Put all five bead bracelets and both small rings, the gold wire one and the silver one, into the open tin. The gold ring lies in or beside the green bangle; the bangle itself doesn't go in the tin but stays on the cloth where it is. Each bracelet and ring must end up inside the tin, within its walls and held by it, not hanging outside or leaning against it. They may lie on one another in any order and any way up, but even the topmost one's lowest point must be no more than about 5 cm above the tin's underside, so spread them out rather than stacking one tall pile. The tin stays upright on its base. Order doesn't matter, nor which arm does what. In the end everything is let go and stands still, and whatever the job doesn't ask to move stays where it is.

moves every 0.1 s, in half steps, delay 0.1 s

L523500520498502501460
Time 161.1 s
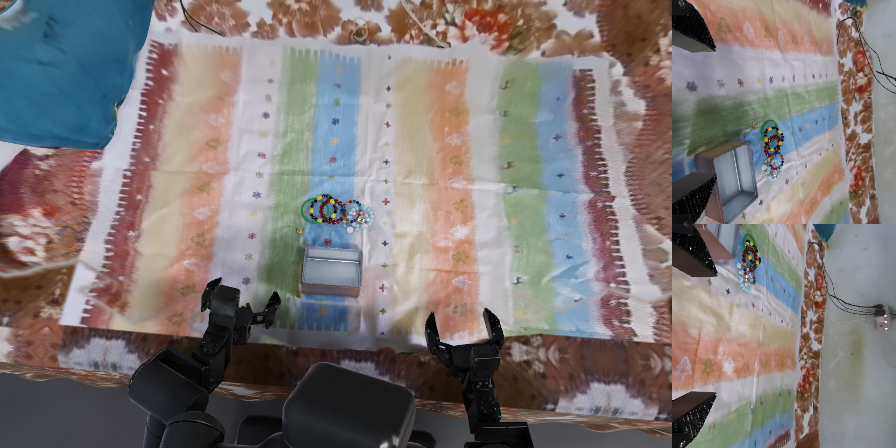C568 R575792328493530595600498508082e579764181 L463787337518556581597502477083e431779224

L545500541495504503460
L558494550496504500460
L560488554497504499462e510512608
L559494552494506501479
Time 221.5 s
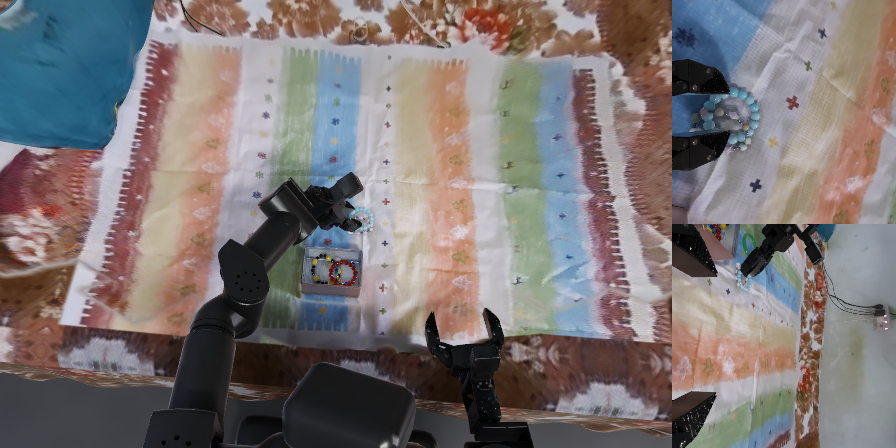C568 R575792328493530595600498508082e579764181 L523835395552582523540499409008e465739310

L500500500500500500493
L498478496
L499456494
L496436495499490498493
L497430495501480497493
L499438487501476497493
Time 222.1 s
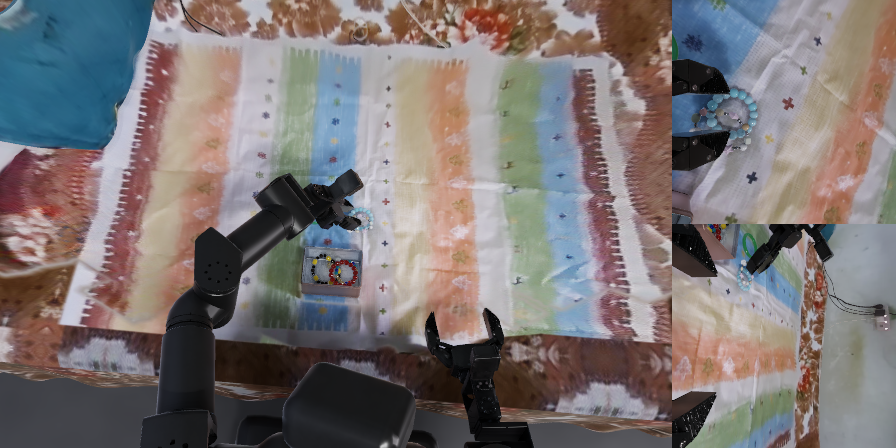C568 R575792328493530595600498508082e579764181 L522827393550583525546500411008e453734313

L500444487499474498493
L499444483499472498493
L499438483501472497493e455502492
L501460488499484498493e474508492
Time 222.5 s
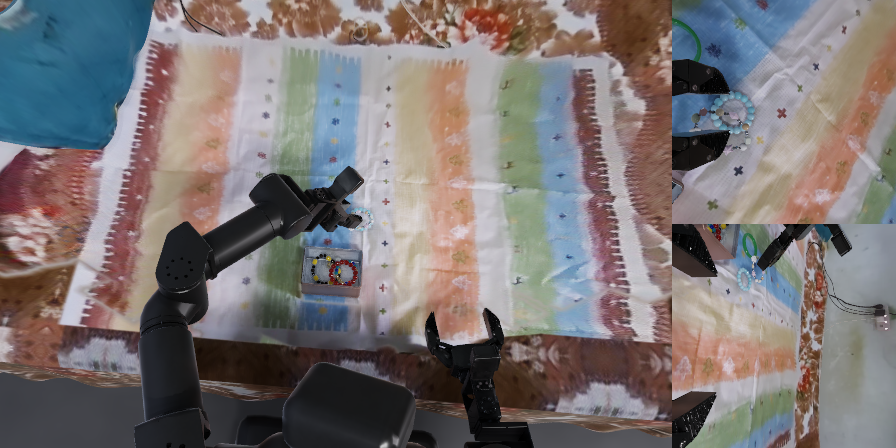C568 R575792328493530595600498508082e579764181 L520817391544582536563501422008e442730313

L506486493
hold
hold
hold
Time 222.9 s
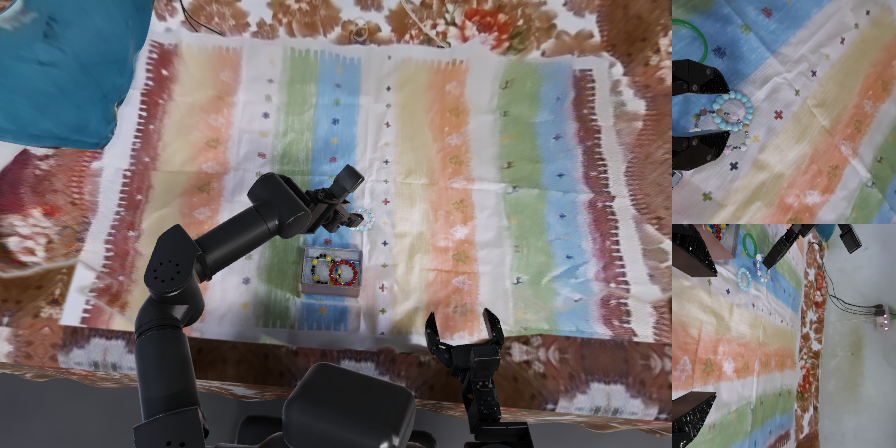C568 R575792328493530595600498508082e579764181 L521813390543582537566499425008e438731312

hold
L491494471498498501493
L480492443497496503493
L478492433495498503493
L480490432493496503493
L476488434494494505493
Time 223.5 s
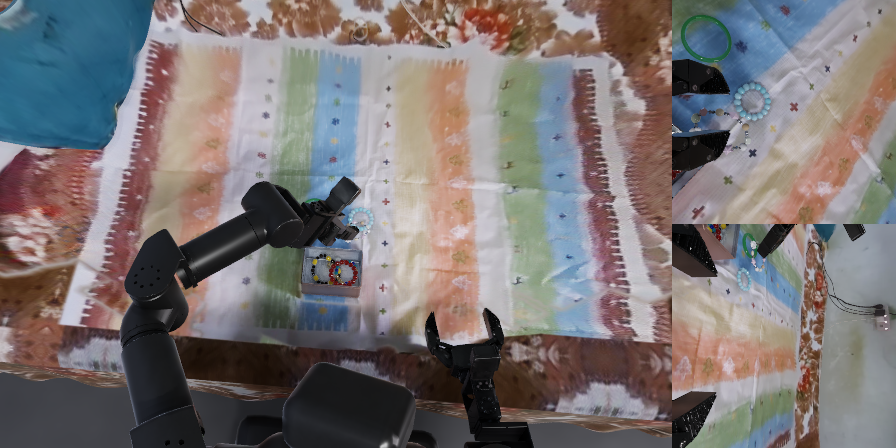C568 R575792328493530595600498508082e579764181 L517812379540584536568499427008e431731310

L479490430492496506493
L486494456495498504493
L487510458495498504493e484524485
L480524447494494505493e482532480
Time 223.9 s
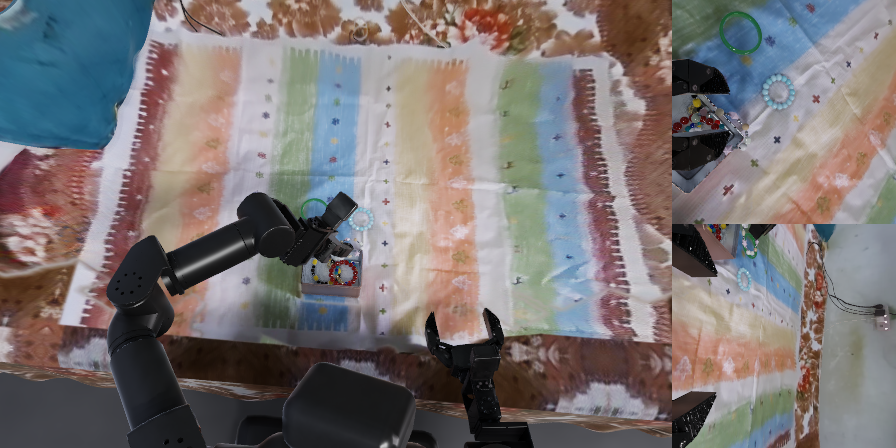C568 R575792328493530595600498508082e579764181 L513811368535587534571500429008e425732307

L483532440491494504493
L490520465
L499524487
L499532498501498502493
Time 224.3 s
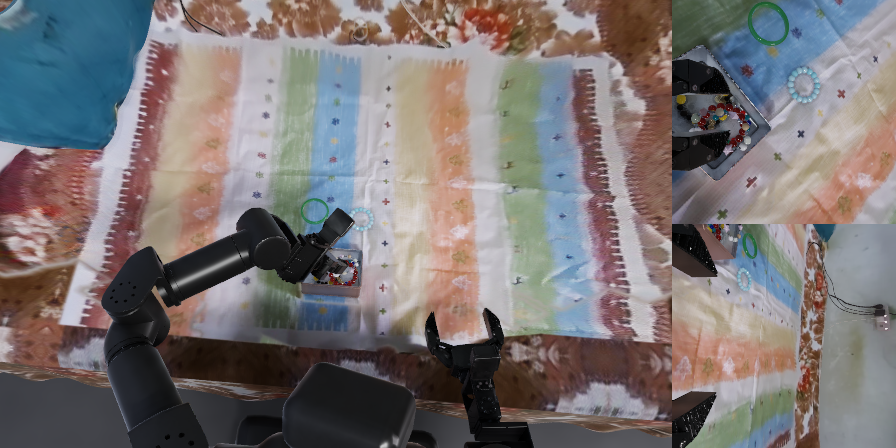C568 R575792328493530595600498508082e579764181 L510816359531589532573499431008e423737304

L498536496
L501530497498500501493
L500524500
L498520501
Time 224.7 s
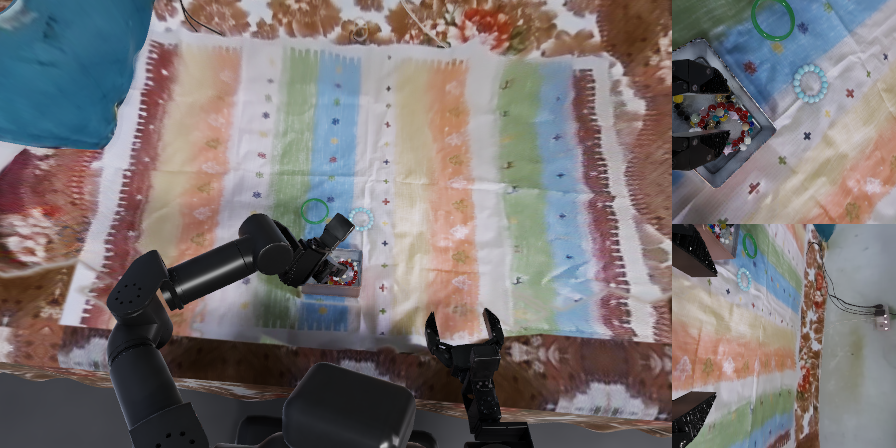C568 R575792328493530595600498508082e579764181 L510822359530590532573499432008e424739304

L499516498498498501493
L499516498
L502516499
L500516500
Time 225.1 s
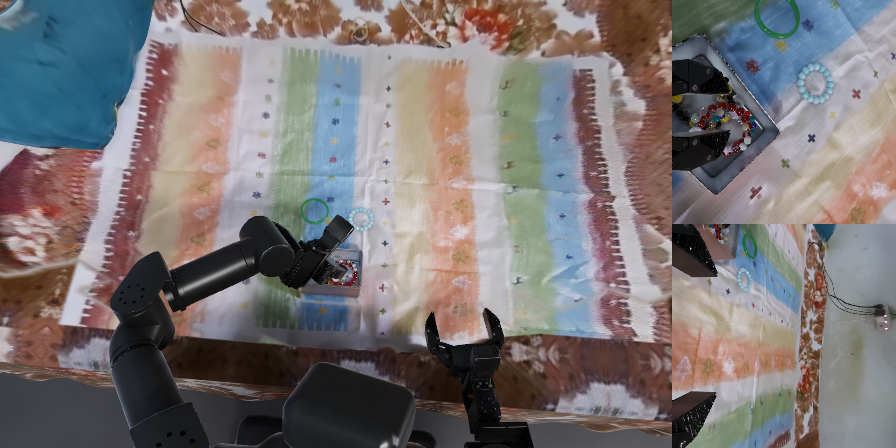C568 R575792328493530595600498508082e579764181 L510825359530590531573499432008e424740304

L500510500
L500504500
hold
hold
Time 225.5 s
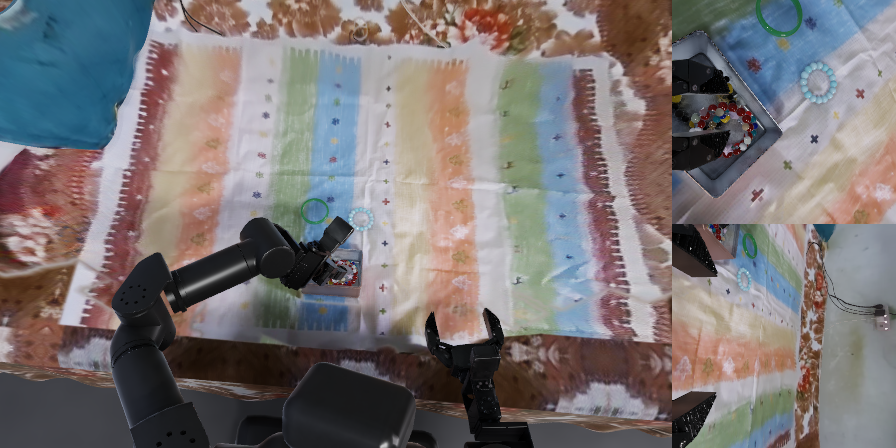C568 R575792328493530595600498508082e579764181 L509826359530590531573499432008e425741303

hold
hold
L500500500500500500514
L500500500500500500513
L500500500500500500510
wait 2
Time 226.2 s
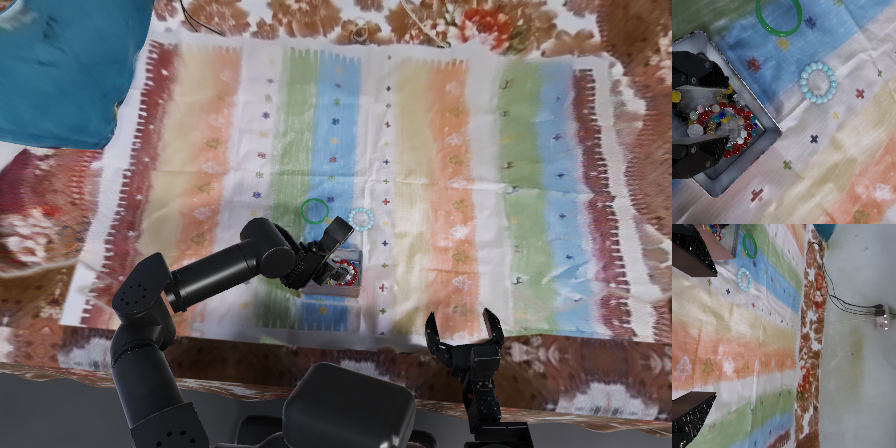C568 R575792328493530595600498508082e579764181 L510826359530590531574499432018e425741303

hold
hold
L504464505500498500500
L507430510502496499500
L528436538505496496500
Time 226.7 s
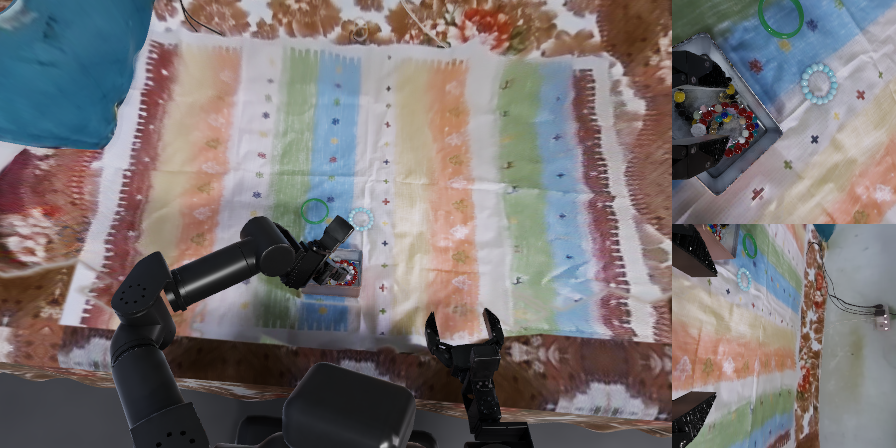C568 R575792328493530595600498508082e579764181 L510820359529590532575499433019e426740305

L537468556505494497500
L536486549504494498500
L537492551505494497500
L539496561505494497500
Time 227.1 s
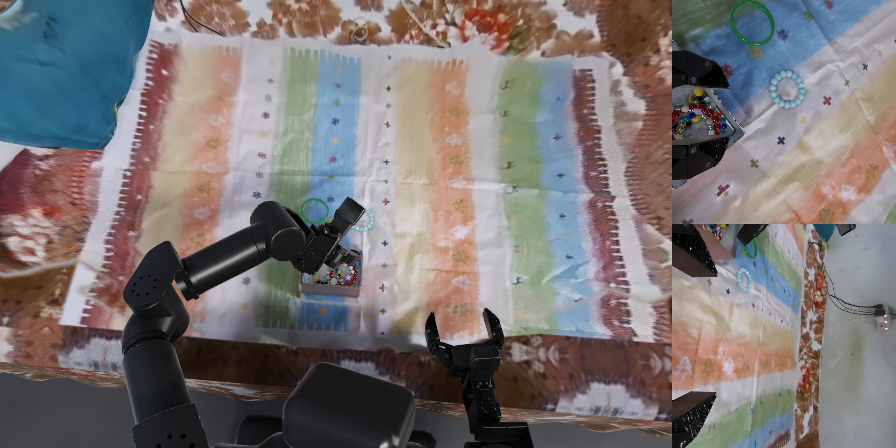C568 R575792328493530595600498508082e579764181 L517816368530589535577500436019e432738308

L539496555504496498500
L537496556504494498500e558502511
L538496559504494498500e564502510
L539498550503494497500
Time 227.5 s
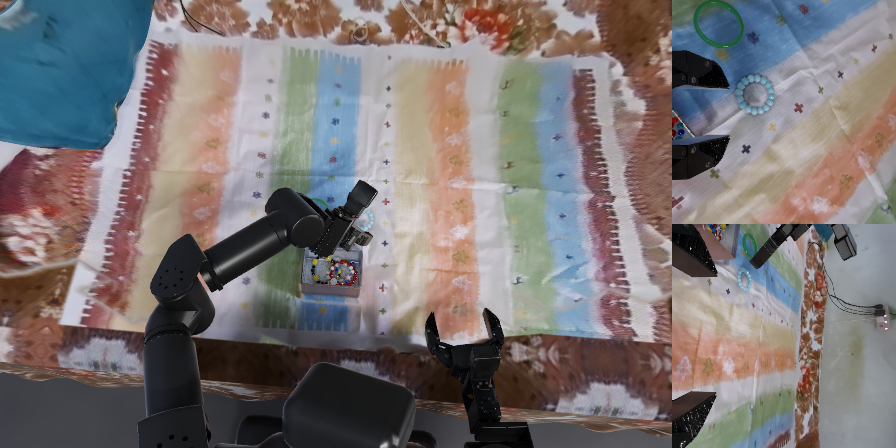C568 R575792328493530595600498508082e579764181 L524816380530587539579500439019e444737311

L533518544503494497500
L528532542504494498500
L519538531503496501500
L511534515
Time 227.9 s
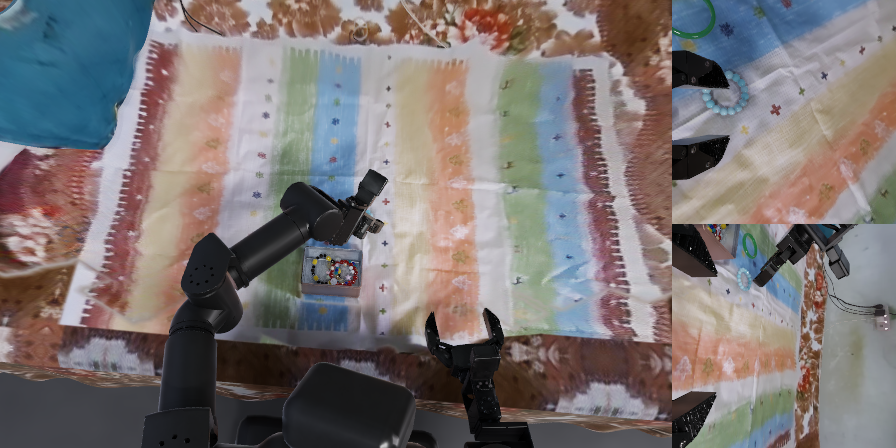C568 R575792328493530595600498508082e579764181 L531820389530586542581500442019e455738312

L500534504
L497532499
L497526499500498500500
L499520498
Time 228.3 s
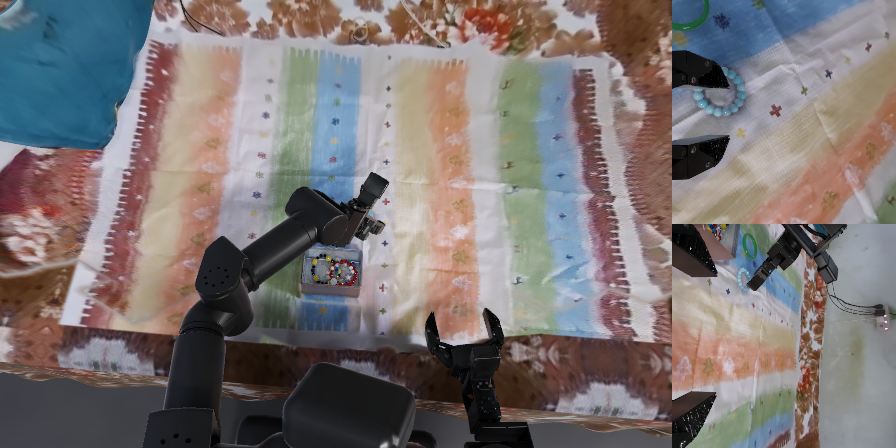C568 R575792328493530595600498508082e579764181 L532826390530586543582500443019e460739311

L499518498
L499518498
L500516500
L499516498
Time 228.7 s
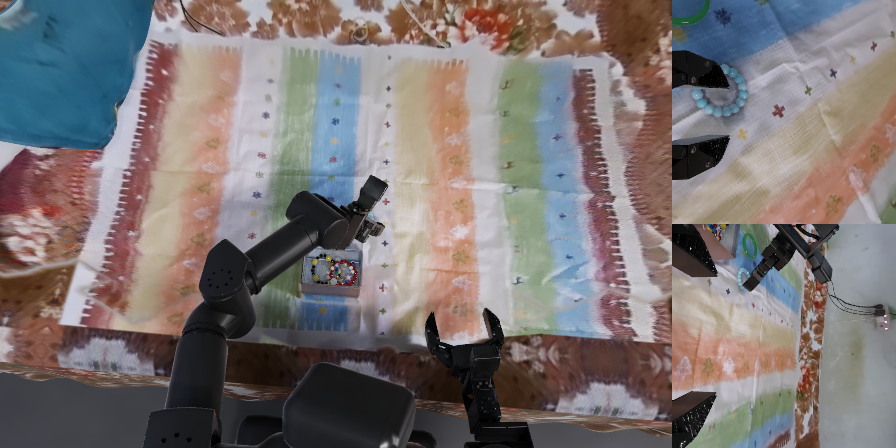C568 R575792328493530595600498508082e579764181 L532830390530585543582500443019e461741310

L499512498
L499506498
hold
hold
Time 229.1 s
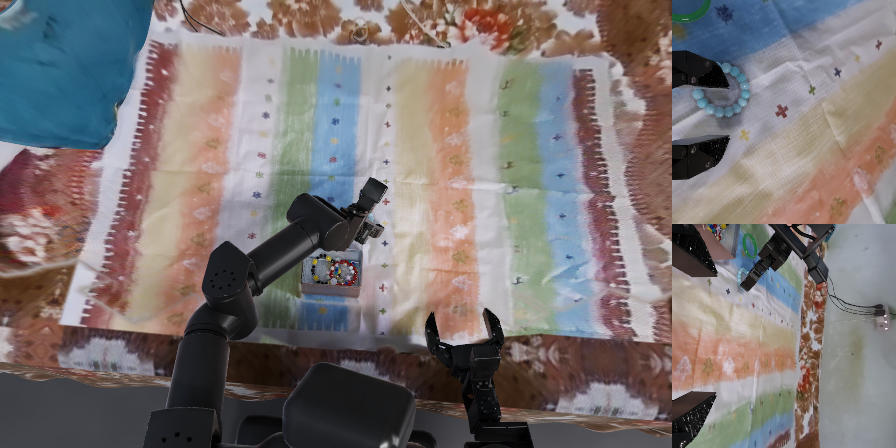C568 R575792328493530595600498508082e579764181 L532831390529585543582500443019e462741310

hold
L502510499
L502516499
L499520498
L499514498
L499512498
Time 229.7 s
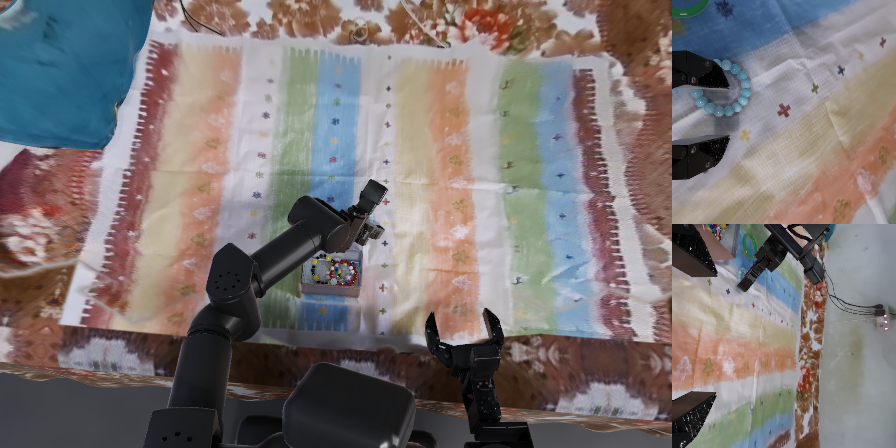C568 R575792328493530595600498508082e579764181 L532834390530585543582500443019e464742309

L501514497
L499516498
L499512498
L500506500
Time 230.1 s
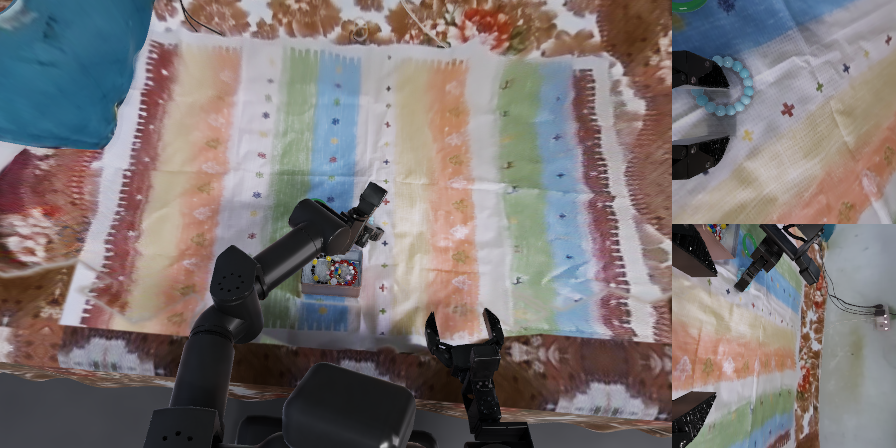C568 R575792328493530595600498508082e579764181 L532837390530585543582500443019e465743309

hold
hold
hold
hold
L500500500500500500481
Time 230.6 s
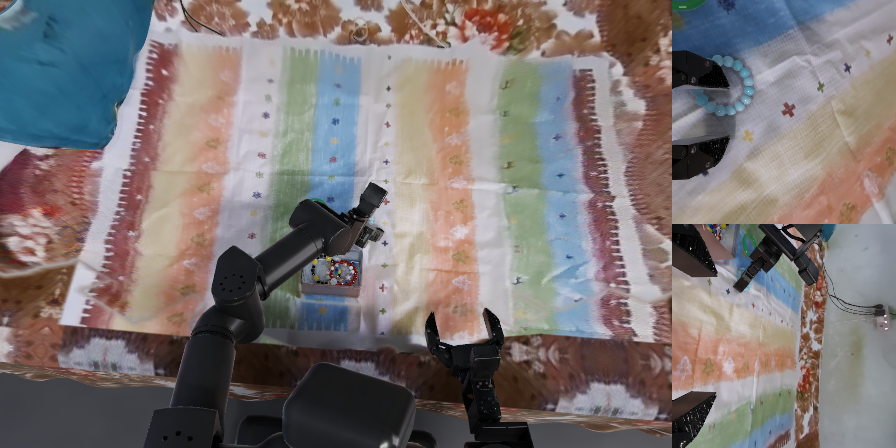C568 R575792328493530595600498508082e579764181 L533837390529585543582500443019e465743309

L500500500500500500481
L500500500500500500487
L499500498500500500492
L499500498500500500492
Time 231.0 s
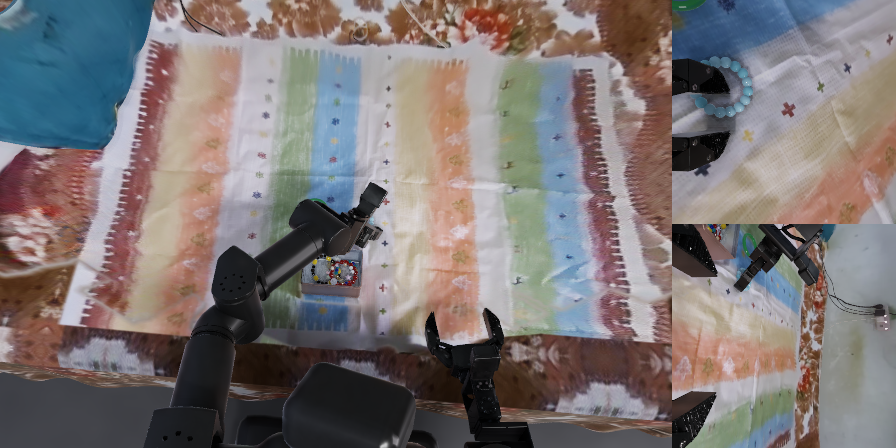C568 R575792328493530595600498508082e579764181 L533837390529585543582500443009e465743309

L498500501500500500492
L497478499
L497456497
L494430496501494497492
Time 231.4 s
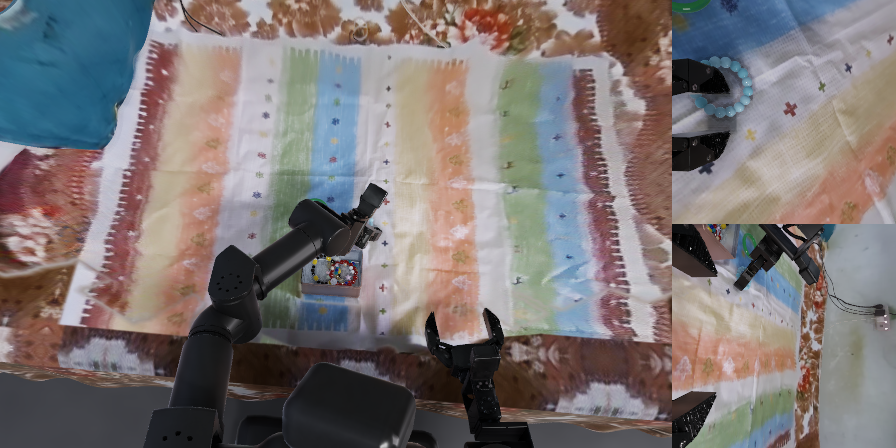C568 R575792328493530595600498508082e579764181 L532835389529586543582501443009e463743309

L491418491501488497492
L488414484501486497492
L490412478501484497492
L495450485498490496492
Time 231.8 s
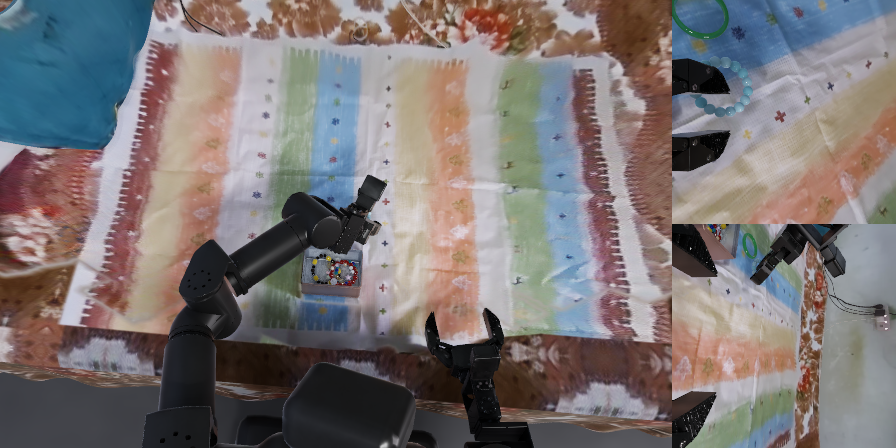C568 R575792328493530595600498508082e579764181 L529819387524585546587501451009e453741310

L502484495
hold
hold
hold
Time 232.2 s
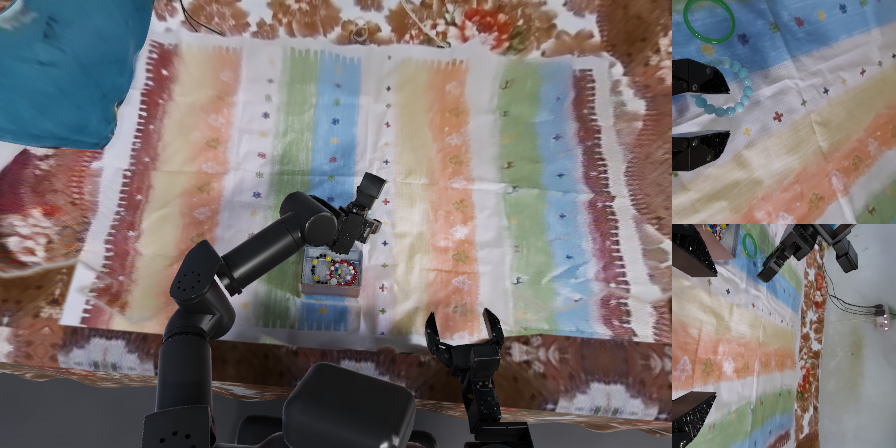C568 R575792328493530595600498508082e579764181 L529815385525585546588500453009e449742310

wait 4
L484498474498496501492
L466496450496494502492
L461498439496494502492
L463496440496492502492
L465496439496492500492
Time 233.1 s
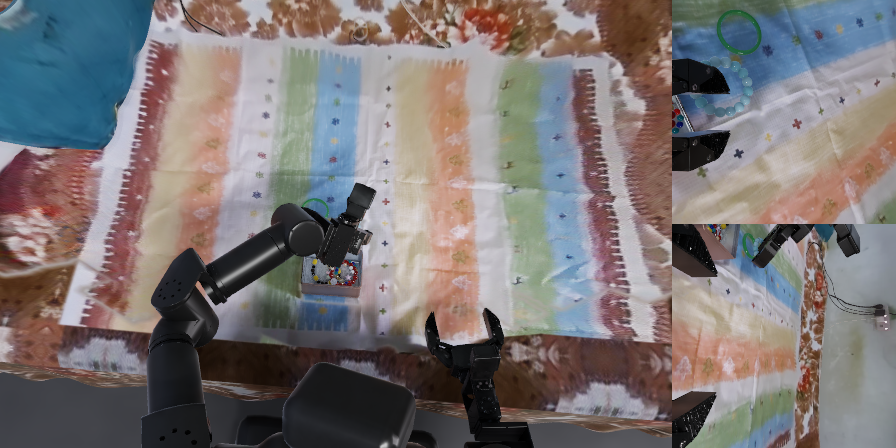C568 R575792328493530595600498508082e579764181 L522814376521587545591501458009e441745307

L463496438494490501492
L474500459496494500492
L478502457496494500492
L465500448496490502492
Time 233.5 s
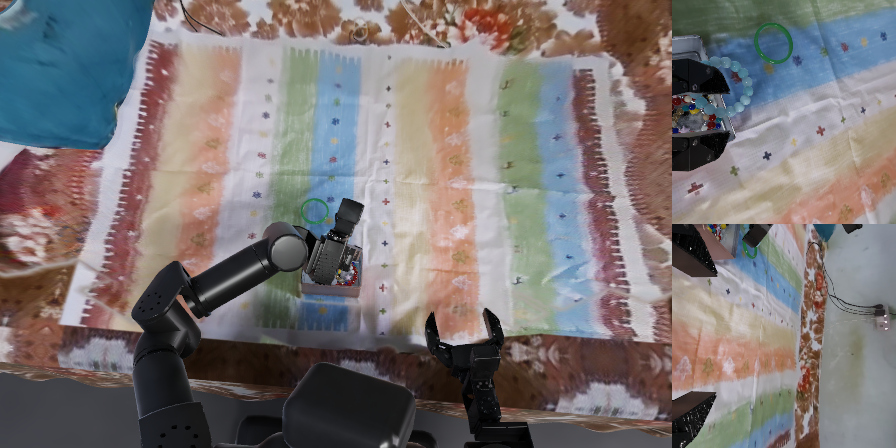C568 R575792328493530595600498508082e579764181 L515814366517588544593500463009e432750302

L464504442496492502492e464528464
L476504458496494500492e474520472
L490520478
L494530492
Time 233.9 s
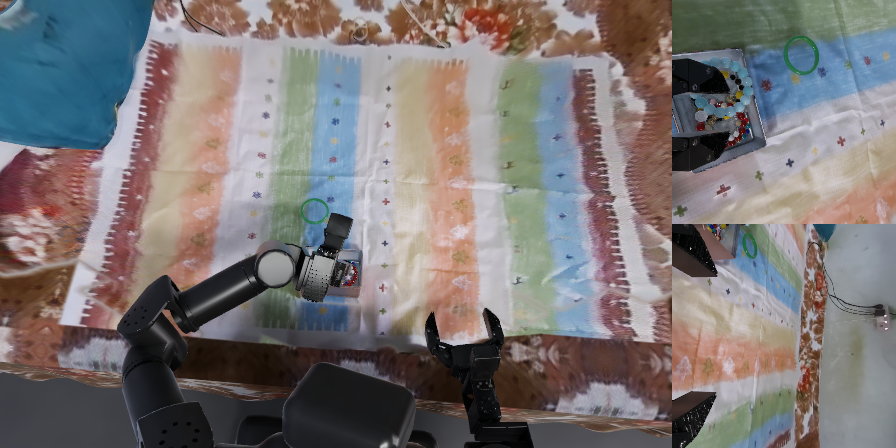C568 R575792328493530595600498508082e579764181 L509815357515590542595500468009e427753296

L495534494499498503492
L495530494
L500522496
L500518496
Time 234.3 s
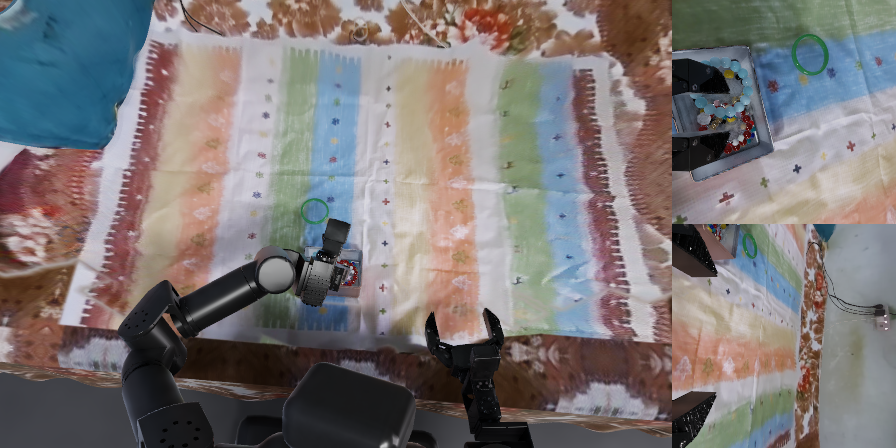C568 R575792328493530595600498508082e579764181 L508821355514590542595500469009e426755295

L499516498500498500492
L499516498
L498516496
L500516496
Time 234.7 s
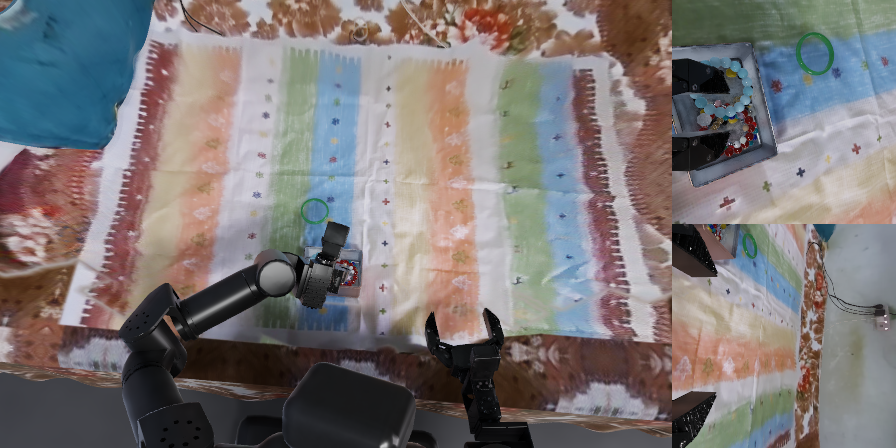C568 R575792328493530595600498508082e579764181 L508823355513590542595500470009e426756294

L499510498
L500504500
hold
hold
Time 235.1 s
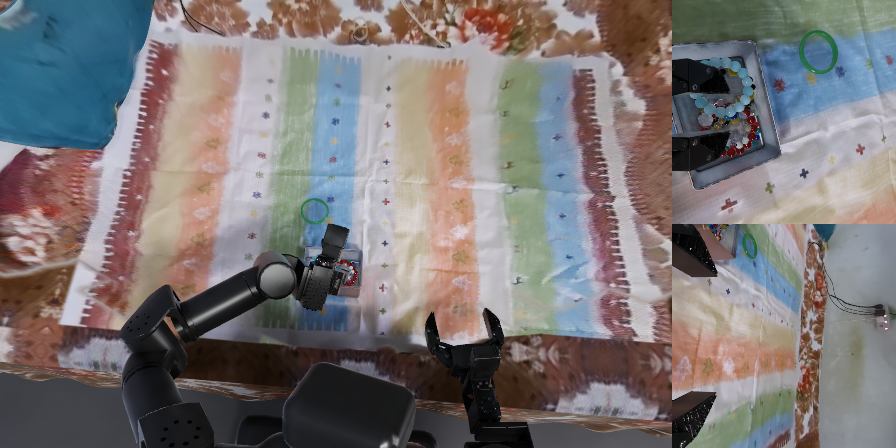C568 R575792328493530595600498508082e579764181 L508825355513590541595500470009e426757293

L500500500500498500514
L500500500500498500514
L502502499500500500511
L502500499500500500505
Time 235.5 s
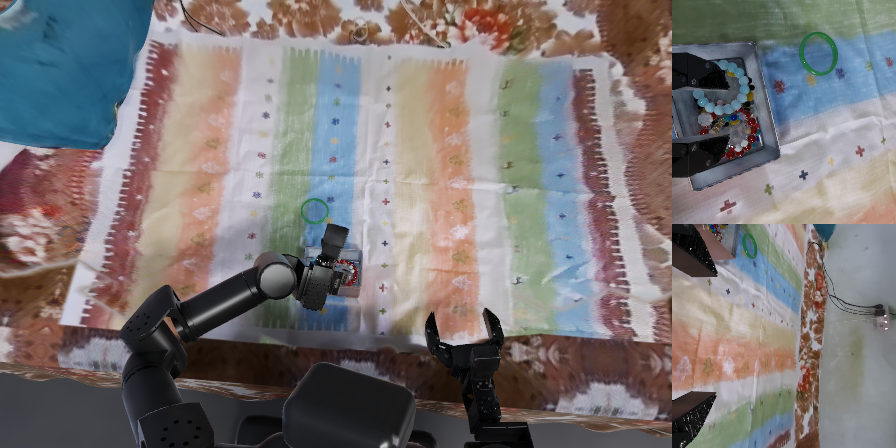C568 R575792328493530595600498508082e579764181 L508825355513590542595500470018e426757293

hold
hold
hold
L499464494506488499500
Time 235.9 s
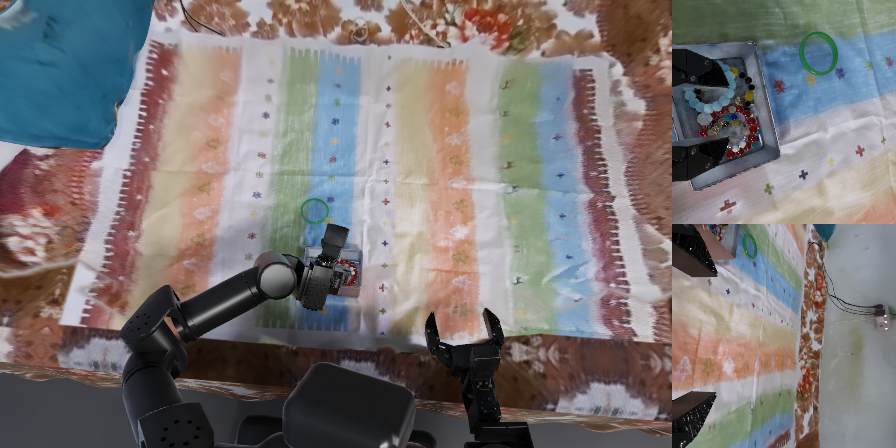C568 R575792328493530595600498508082e579764181 L508825355513590542595500470021e426757293

L499426487512474497500
L502410471513470494500
L495414460514470496500
L496446453507484497500
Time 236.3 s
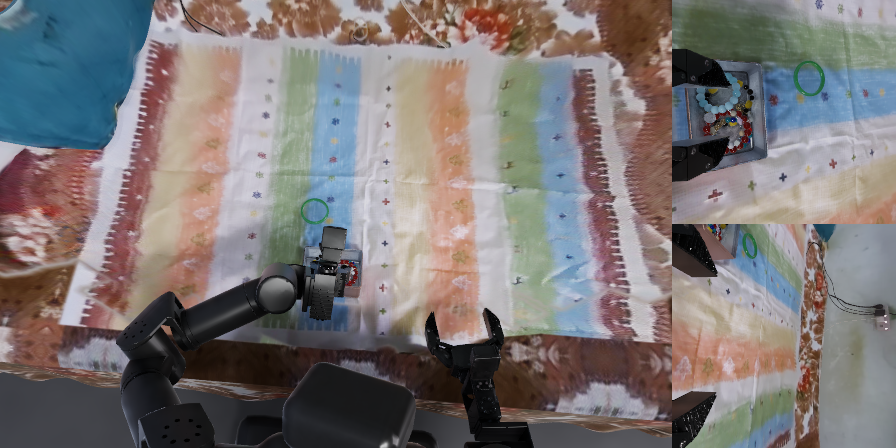C568 R575792328493530595600498508082e579764181 L506810352505586551599501489021e424759290

L497478460
L490492469
L494490477
L495492480
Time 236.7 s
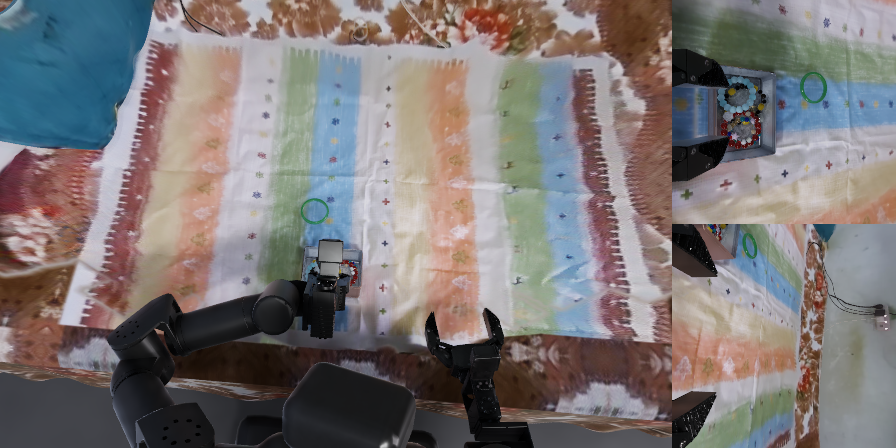C568 R575792328493530595600498508082e579764181 L505805344504585552600500494021e421756290

L495494485
L496494486
L496494486
L496494486
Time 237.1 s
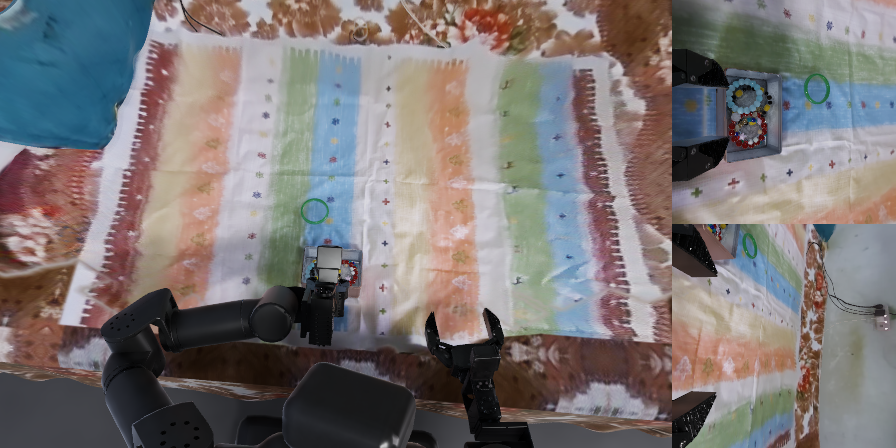C568 R575792328493530595600498508082e579764181 L505804341504585553600500493021e418752292

L496494486
L497496493
hold
hold
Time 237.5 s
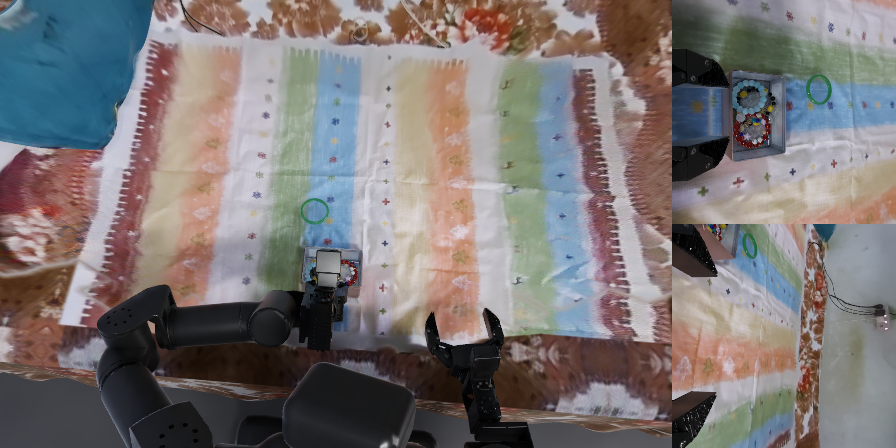C568 R575792328493530595600498508082e579764181 L504803339504585553600500493021e417749294

hold
hold
hold
hold
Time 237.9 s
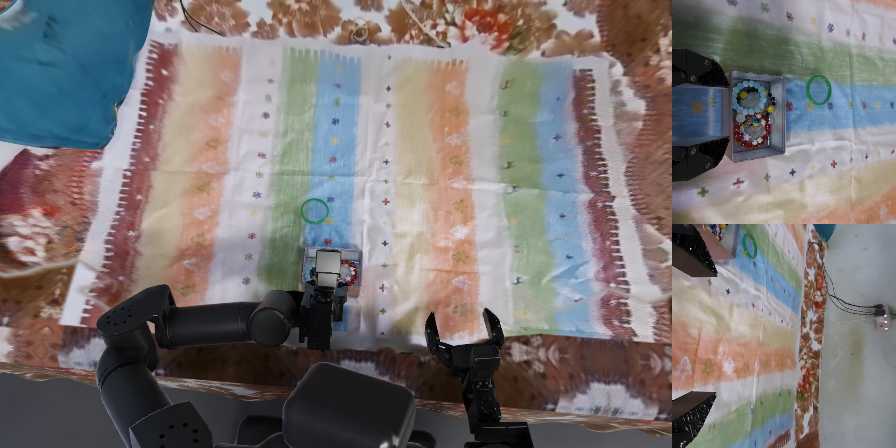C568 R575792328493530595600498508082e579764181 L504803339504585553600500493021e417749294

hold
hold
hold
hold
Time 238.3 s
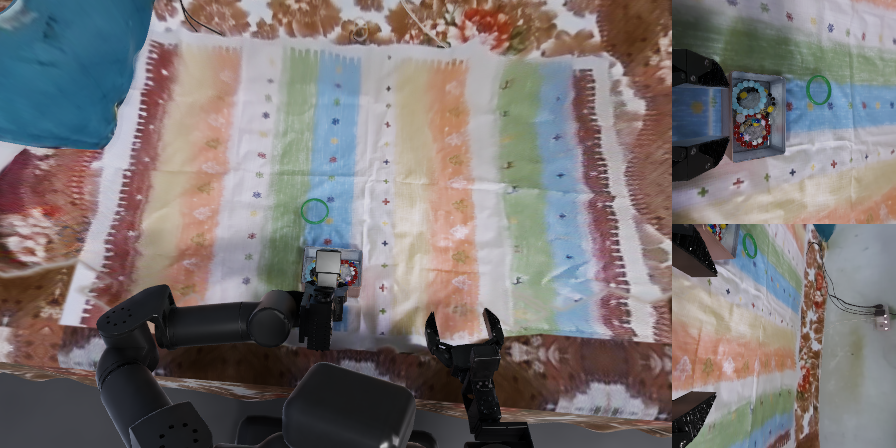C568 R575792328493530595600498508082e579764181 L504803339504585553600500493021e417749294

hold
hold
hold
hold
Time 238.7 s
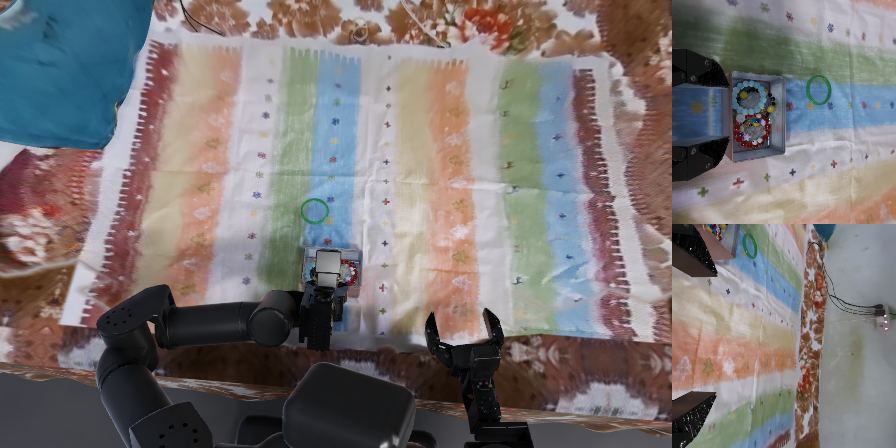C568 R575792328493530595600498508082e579764181 L504803339504585553600500493021e417749294

done
